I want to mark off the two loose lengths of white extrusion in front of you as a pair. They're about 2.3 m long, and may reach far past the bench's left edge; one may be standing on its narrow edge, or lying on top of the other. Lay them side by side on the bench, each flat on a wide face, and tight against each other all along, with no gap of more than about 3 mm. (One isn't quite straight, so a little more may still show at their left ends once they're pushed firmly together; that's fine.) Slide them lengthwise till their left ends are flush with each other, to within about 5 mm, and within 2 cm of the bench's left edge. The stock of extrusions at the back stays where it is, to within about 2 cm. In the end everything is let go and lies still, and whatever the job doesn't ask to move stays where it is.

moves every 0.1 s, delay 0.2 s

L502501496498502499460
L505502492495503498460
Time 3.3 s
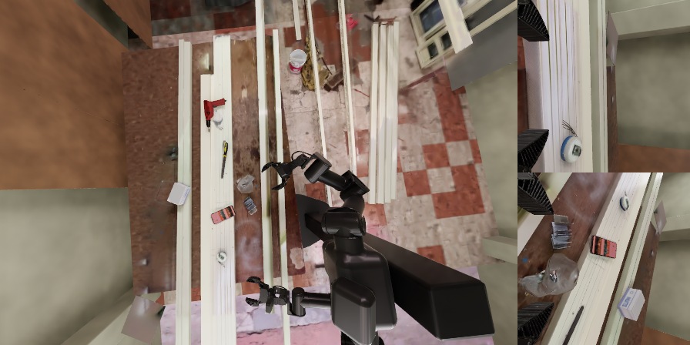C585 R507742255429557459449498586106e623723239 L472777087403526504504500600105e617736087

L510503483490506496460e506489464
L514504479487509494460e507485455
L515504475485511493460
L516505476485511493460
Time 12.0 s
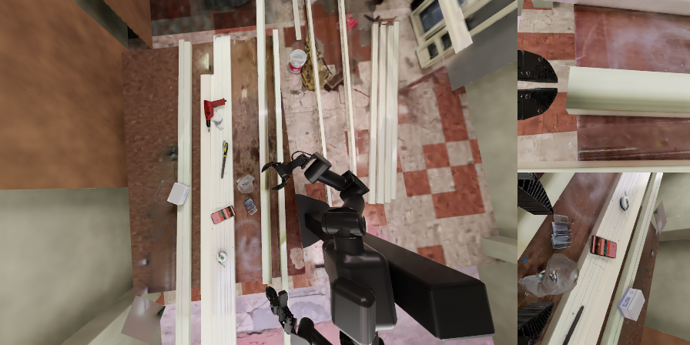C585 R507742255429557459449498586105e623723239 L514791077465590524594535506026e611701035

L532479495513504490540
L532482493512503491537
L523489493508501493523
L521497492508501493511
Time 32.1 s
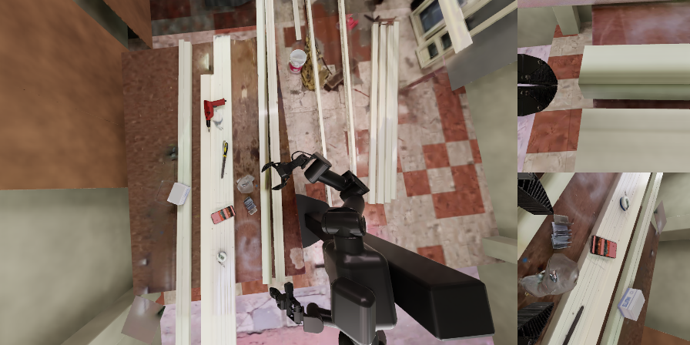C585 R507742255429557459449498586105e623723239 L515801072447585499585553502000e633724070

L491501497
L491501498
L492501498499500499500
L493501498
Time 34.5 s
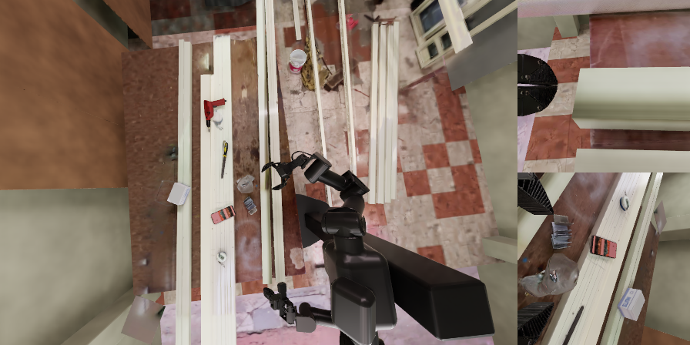C585 R507742255429557459449498586105e623723239 L507801072447585499585553501000e625728070

L500503514
L500502512
L500501508
L500501507
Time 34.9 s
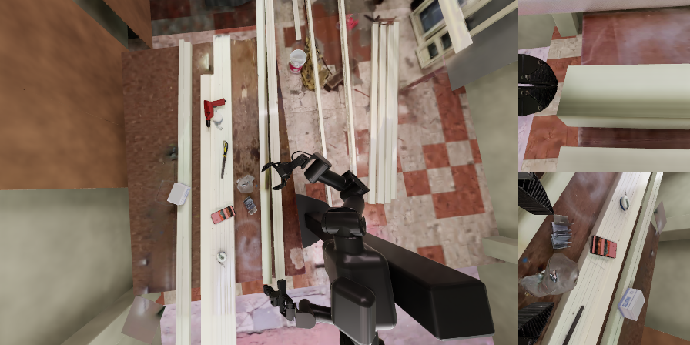C585 R507742255429557459449498586105e623723239 L507802077447585499585553501000e625729072

L499501509
L499501507
L500500504
L500501505
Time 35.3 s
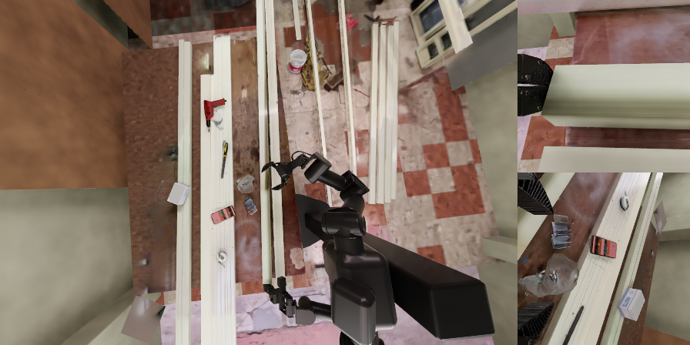C585 R507742255429557459449498586105e623723239 L507803080447585499585553501000e625730074

L500501507
L500501509
L501501506
L501501504
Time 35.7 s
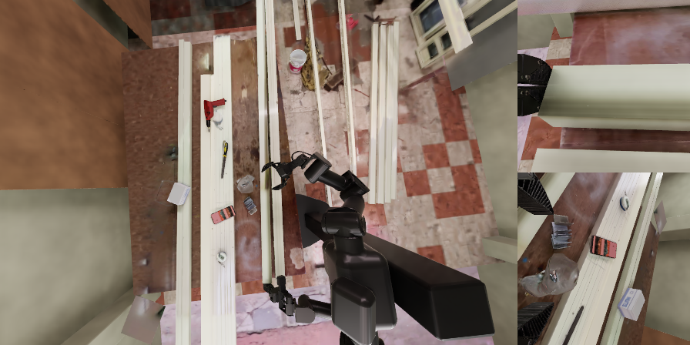C585 R507742255429557459449498586105e623723239 L507803081447585498585553501000e624731075

L501501503
L501501503
L501501502
hold
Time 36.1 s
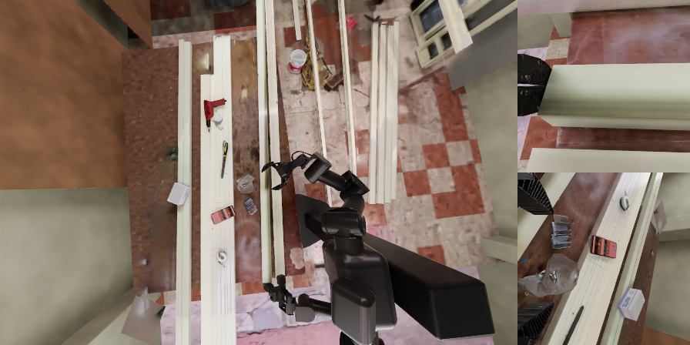C585 R507742255429557459449498586105e623723239 L507803082447585498585553501000e624731076

hold
hold
L501500502
L501500503
L500500502
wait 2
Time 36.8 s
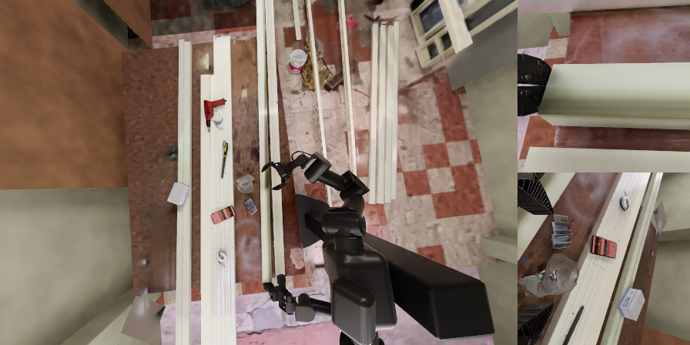C585 R507742255429557459449498586105e623723239 L507803083447585499585553501000e624731076

hold
L501496496502501498500
L502493492503501496500
L499477486504502493500
L498465483506502490500
L488463496507501490500
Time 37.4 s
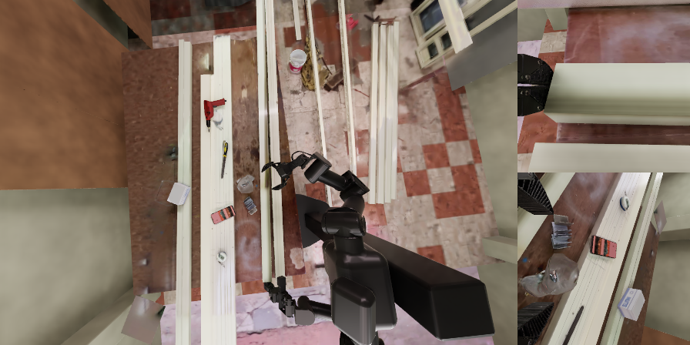C585 R507742255429557459449498586105e623723239 L509801083453588504588547502000e622731073

L483471515507501489500
L480483529507502491500
L480493531505502493500
L483499531505501492500
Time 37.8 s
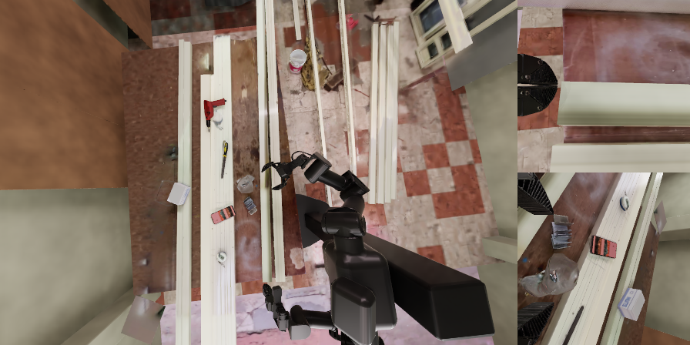C585 R507742255429557459449498586105e623723239 L506790086469594515595531503000e612732070

L487499520503500495500
L486499520503500495500
L487501526504500493500
L483499532505501493500e463500502
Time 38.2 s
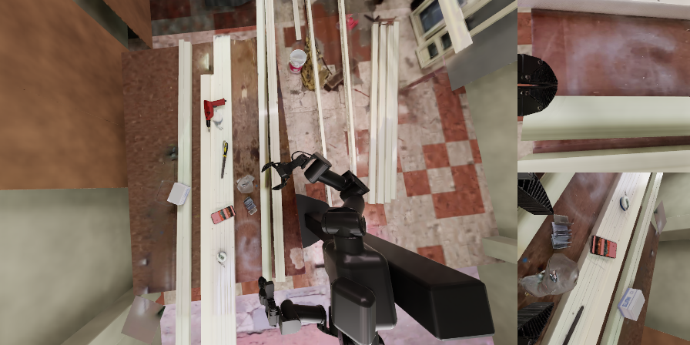C585 R507742255429557459449498586105e623723239 L501790098481596522598519503000e598736074

L488499520504501495500e473496493
L489499514502501495500
L491501515502500494500
L490500517503500496500
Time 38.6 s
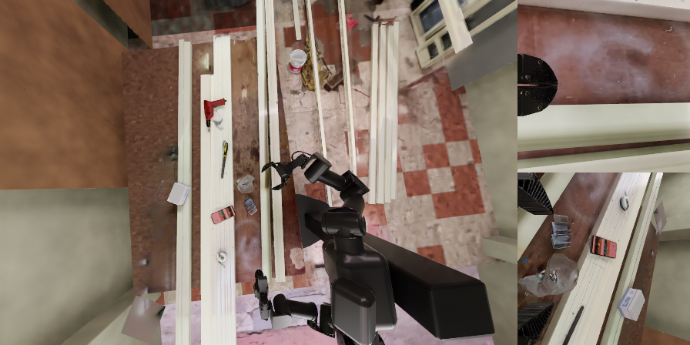C585 R507742255429557459449498586105e623723239 L496790109490595528600510502000e587736075

L491500512502500497500e481494493
L493500509501500497500e482492487
L494500505500500498500
L496500504
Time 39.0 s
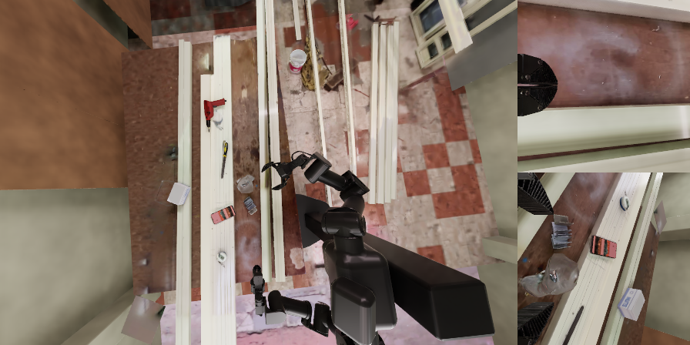C585 R507742255429557459449498586105e623723239 L494789116496595532600504501000e580736077

L496501503501499498500
L496501503e489494491
L495500503501499498500e488493489
L495500501
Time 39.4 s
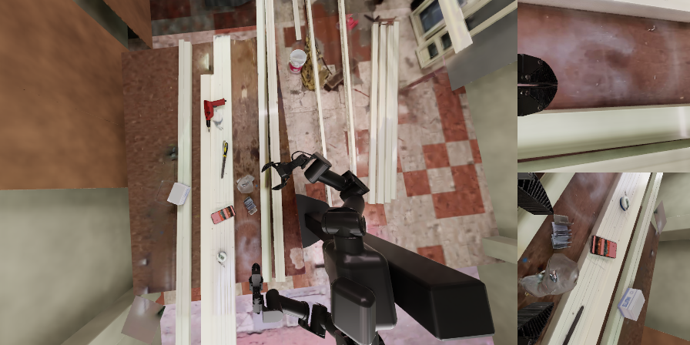C585 R507742255429557459449498586105e623723239 L493790120498594534600501501000e576734075

L496500501
hold
L498500498e496497494
L498500497e496497494
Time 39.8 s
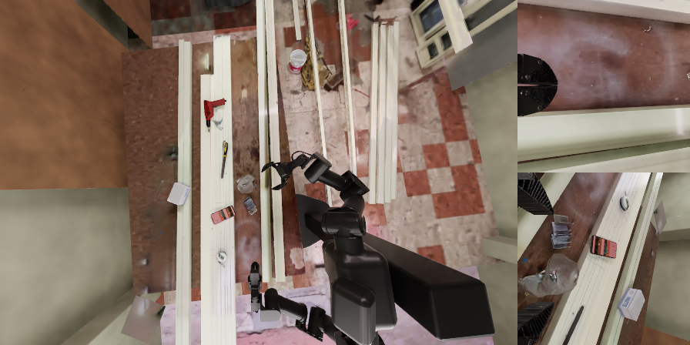C585 R507742255429557459449498586105e623723239 L492790121499594534600500501000e574733074

L498500496
L498499497
L498499497
L498499497
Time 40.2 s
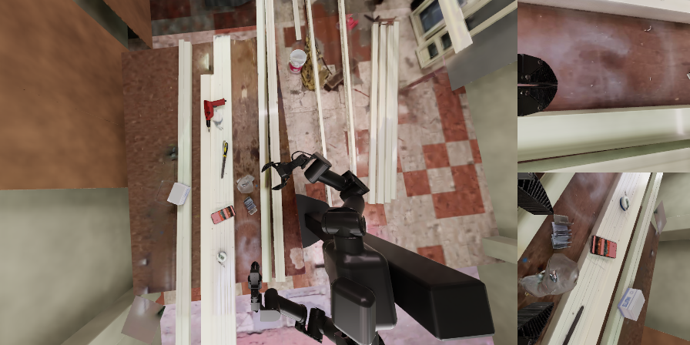C585 R507742255429557459449498586105e623723239 L492790121499594534600500501000e573732073

L498499497
L498499497
L498500497
L499500498
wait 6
R499508508500502498500e499498505
R499531529501508491500e496494517
R503561557504515481500e492487533
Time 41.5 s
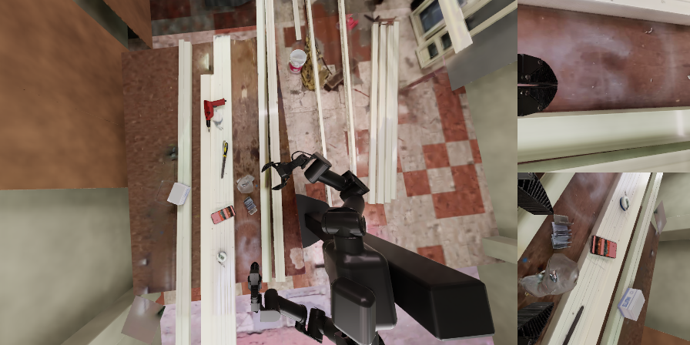C585 R507742256429558460450498587105e622722240 L491790120499594534600500502000e573732072

R515583584509521472500e486480545
R535591604515524466500e480474551
R558583617521525462500e476470551
R575560622526523462500e474468546
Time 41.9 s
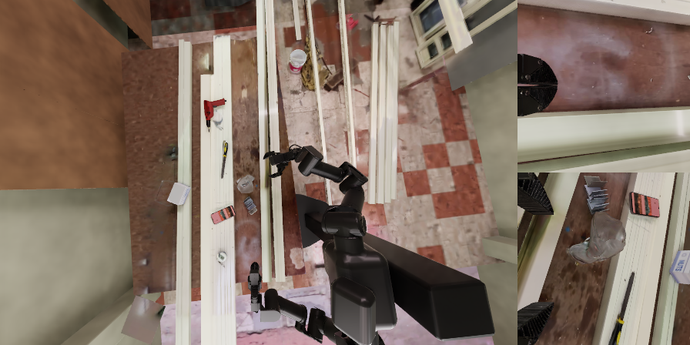C585 R513772289446583488478499597105e617715255 L491790120499594534600500502000e573732072

R578530614528519466500e474470538
R568507592525514473500e478475528
R544496557516508483500e485484517
R520497523506503492500e493493507
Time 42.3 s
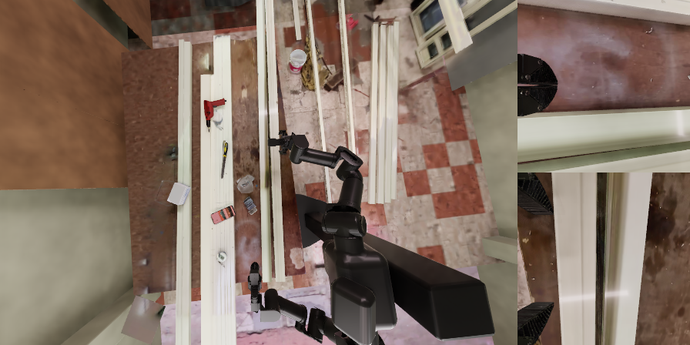C585 R542787334492594532499467595105e609705270 L491790120499594534600500502000e573732072

R506500505
hold
hold
hold
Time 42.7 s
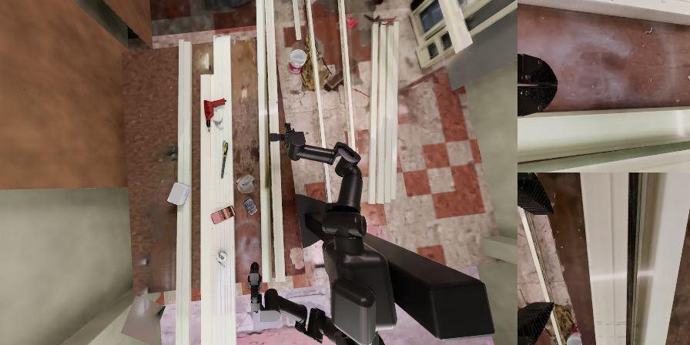C585 R547787340499593537499463593105e606702273 L491790120499594534600500502000e573732072

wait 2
R499502500500500500460 L500506500
R499505500500500500460 L500512500
R498505500500500500460 L502513500
R498505499500500501460 L503513501
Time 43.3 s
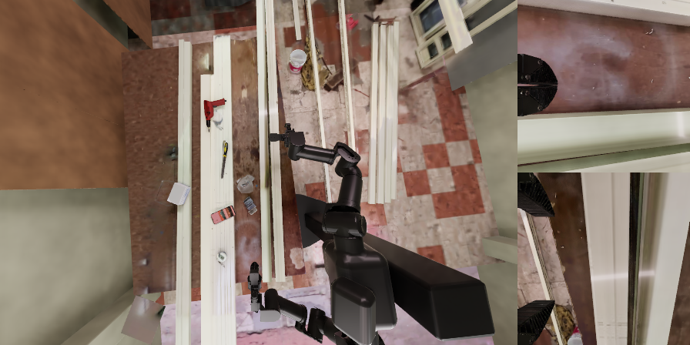C585 R547787340500593537499463593094e606703273 L491791120498594534600501502000e573732072

R497506500500500501460 L503514502e498498496
R498508499500500500460 L504516502e498498495
R498509499500500500460 L503515500
R497508499500500501466 L503515501
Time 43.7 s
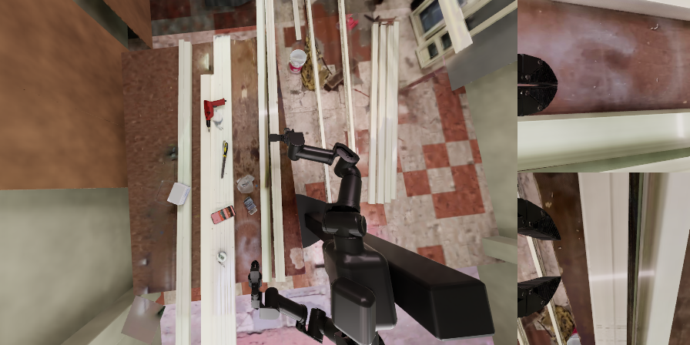C585 R547789340500593537499463593041e605704272 L492796120498594534600501502000e574732072

R497511499500500501478 L506513502
R497514498500500500492 L510511502
R497515498 L510508502
R497514498 L508505502
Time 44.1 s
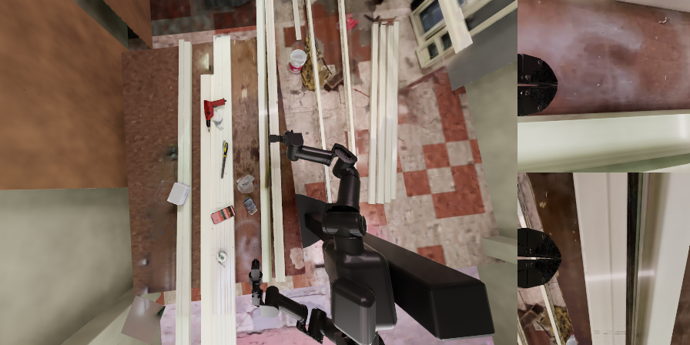C585 R546793340500593538499462593000e604706272 L493801120498594534600501502000e575733072

R497515499 L505502502
R497515499 L504501502
R494513498 L503501501
R491512498 L502501501
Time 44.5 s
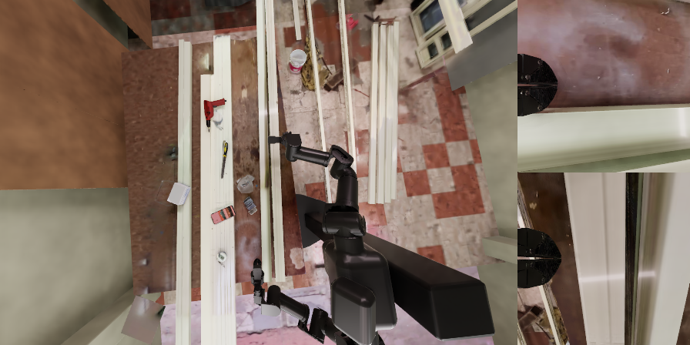C585 R545799340500593538499462593000e601708271 L496803120499594534600501502000e577733072

R491509498
R490504499
R488501500
R487500500
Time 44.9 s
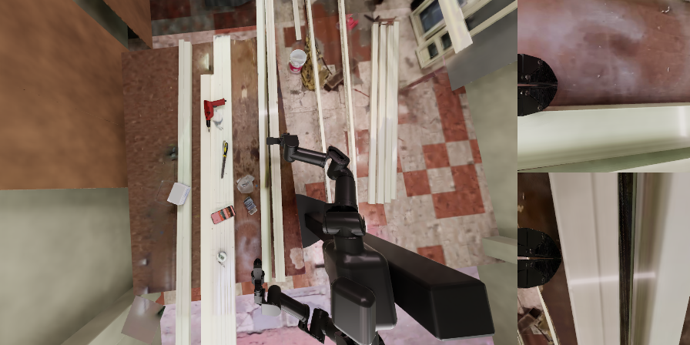C585 R543803339500593537499463593000e598710270 L496803120499594534600501502000e577733071

R489500500
R488500499
R487499499
R488499499
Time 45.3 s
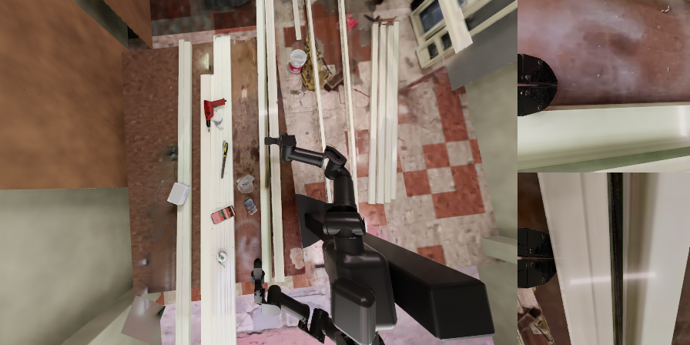C585 R540803339501593538499462593000e595711271 L496803120499594534600500502000e577733071

R489499500
R490499499
R490499499
R491499499
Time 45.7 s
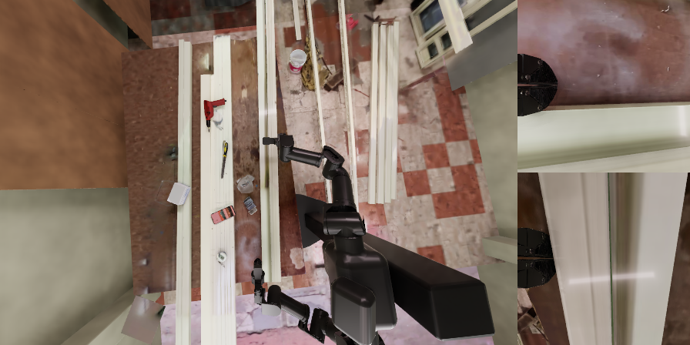C585 R537803339501593538499462593000e592711271 L496803120499594534600500502000e577733071

R490499499
R489499499
R489499499
R488498499
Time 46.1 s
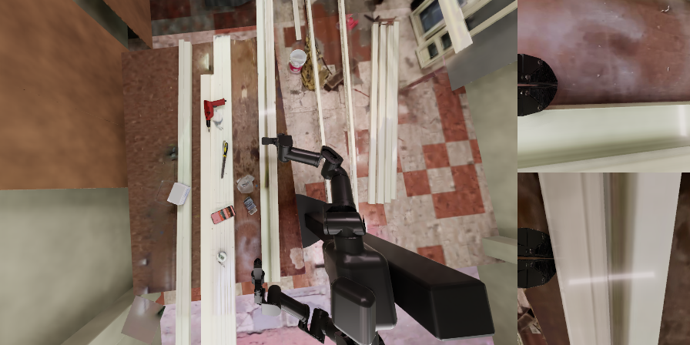C585 R536804339502593538499462593000e590711271 L496803120499594534600500502000e577733071

R488498499
R486498499
R485498499
R485497498500498502500
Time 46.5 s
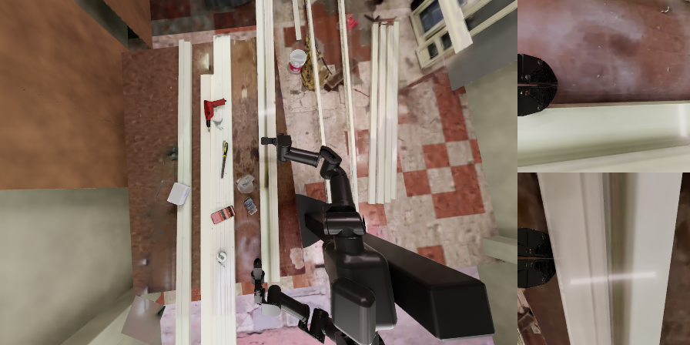C585 R535804339502593538500462593000e589711271 L496803120499594534600501502000e577733071

R485497498500498502500
R486498498
R487498498499499503500
R488498498499499503500
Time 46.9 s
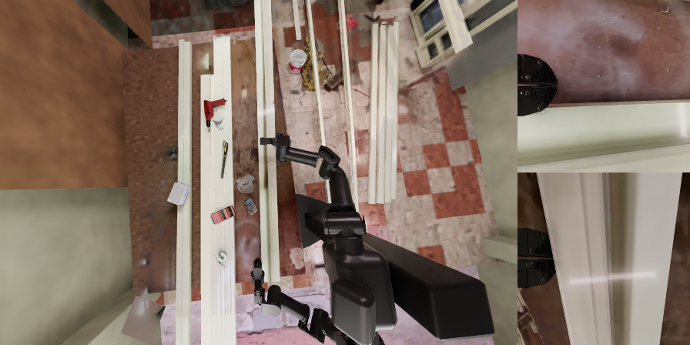C585 R534804339502592538499462593000e588711271 L496803120499594534600501502000e577733071

R489498498
R489498498
R489498498
R489498498
R489498498
R489498498
R489498498
R489498498
R489498498
R489498498
R489498498
R489498498
R489498498
R494496499 L496496500
R500494500 L492492499
R503492500 L489488498
R506492499 L487485496
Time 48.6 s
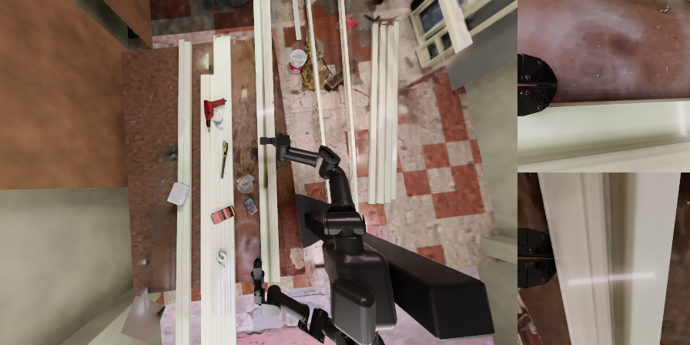C585 R533803340500593537499463593000e589711272 L496802121501594534600499501000e576733072

R508493499 L487484497
R508493499 L486483496
R508492499 L486483496
R508492499 L485482496
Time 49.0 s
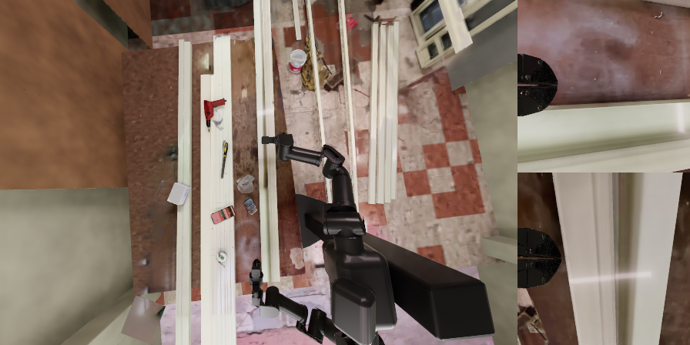C585 R536799340500593538499462593000e593709272 L494797121501594534600498501000e573732071

R506495499 L488487496e491494493
R504493498 L489487497e491493492
R503489497 L491487496
R502486498 L490484497
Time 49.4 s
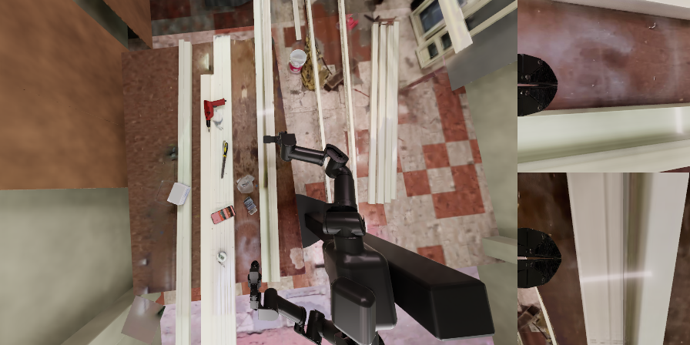C585 R538796340500593537499463593000e596707273 L492793120501594534600498501000e571731070

R502485499 L490484497
R502484499 L490484497
R502484499 L490484497
R502485499 L490484496e490491490
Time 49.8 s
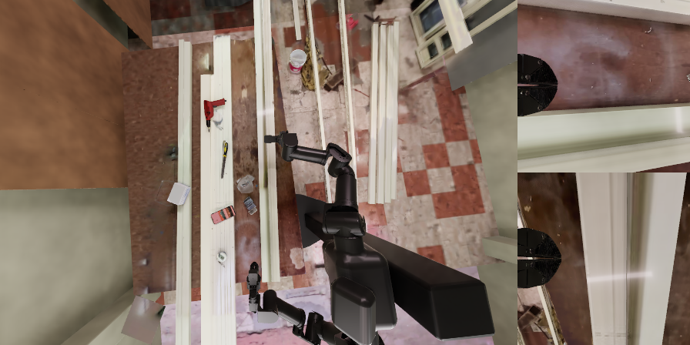C585 R539792339500593537499463593000e598706273 L491789121501594534600498501000e569729069

R501490499 L490488496e490490489
R501493499 L491492496
R500494499 L493495498
R500494500 L494495497
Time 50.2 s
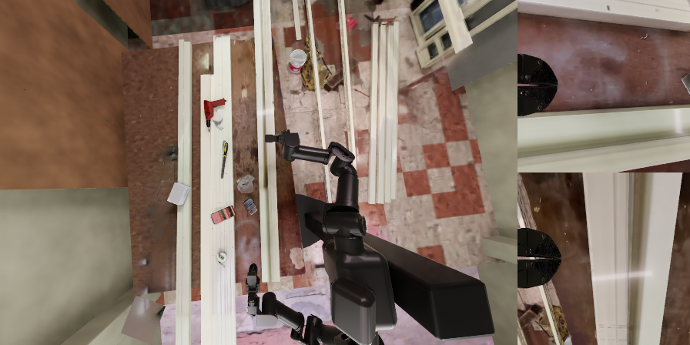C585 R540787338500593537499463593000e601703274 L489784120501594534600499501000e567727066

R500494500 L494495497
R500495500 L494495497e494493492
R500495500 L493495498e493492491
R500495500 L493495496
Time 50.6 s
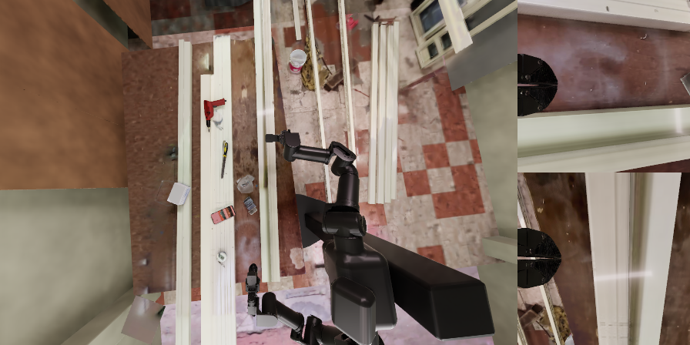C585 R540785338500593537499463593000e601703274 L489784120501594535600498501000e566726065

R500495500 L494495498
R500495500 L494496497
R500495500 L494496498
R499494500 L494495498e495494494
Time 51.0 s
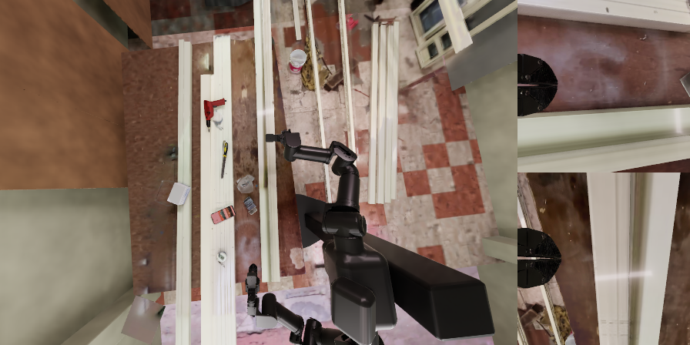C585 R541783338500593537499463593000e602702275 L489783120501594534600499501000e565725063

R499494500 L493495498e494493493
R499496500 L492495496
R500498500 L494496497
L494497497
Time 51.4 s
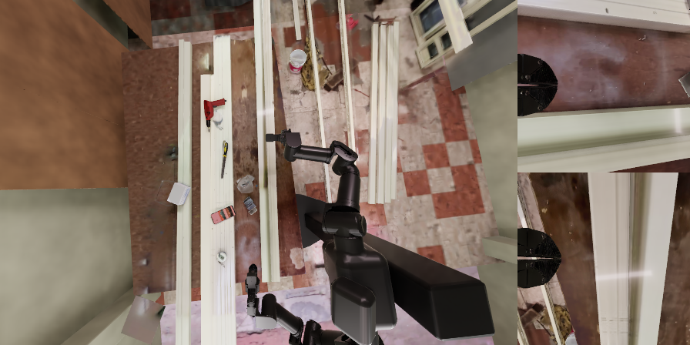C585 R541782338500593537499463593000e602701275 L489783120501594534600499501000e564723062

L494497498
L494497498
L494497498
L494497498
L496498498
L497498499
